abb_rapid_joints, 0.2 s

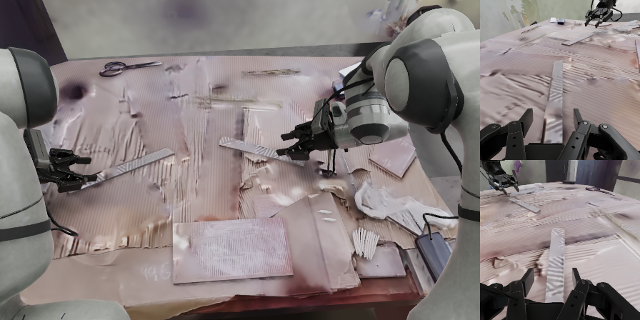R joints 10 34 -10 -119 95 120 -149, 606 -119 80, 29 83 -48, 95 -32 2, 61. L joints 4 34 33 -121 -81 101 157, 529 437 87, 41 -75 -52, -90 -43 -8, 64. Camera -113 46 838, 66 -3 -75, -5 -100 0
T_ROB_R: MoveAbsJ [10.3,33.8,-10.3,-118.6,95.2,119.9,-148.8], vmax, fine, tool0;
T_ROB_R: g_MoveTo 61.0;
T_ROB_L: MoveAbsJ [4.5,34.5,32.9,-121.2,-80.9,100.7,156.9], vmax, fine, tool0;
T_ROB_L: g_MoveTo 64.0;

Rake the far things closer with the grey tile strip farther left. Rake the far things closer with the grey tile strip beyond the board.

T_ROB_R: MoveAbsJ [9.8,36.3,-9.9,-117.4,96.1,119.7,-150.4], vmax, fine, tool0;
T_ROB_R: g_MoveTo 60.9;
T_ROB_L: MoveAbsJ [5.1,36.7,31.7,-120.5,-82.3,101.0,158.3], vmax, fine, tool0;
T_ROB_L: g_MoveTo 64.3;
